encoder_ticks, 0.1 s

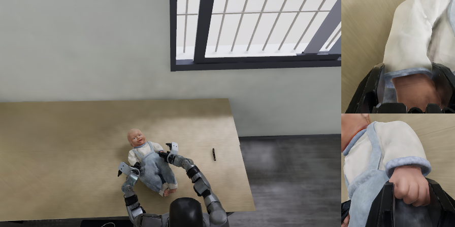R joints -73 3 26 59 90 34 -24, 396 117 104, 49 60 -63, 6 -75 -66, 28. L joints -22 28 28 -4 -102 47 70, 324 270 90, 66 7 -74, 66 -53 53, 44. Camera -82 45 1227, 57 2 -82, 1 -100 -1
1215,2083,2341,2723,3074,2436,1776,28,1794,2361,2364,2003,886,2585,2844,44

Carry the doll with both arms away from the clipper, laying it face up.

1215,2103,2333,2689,3073,2393,1756,0,1773,2367,2441,2015,874,2647,2823,1
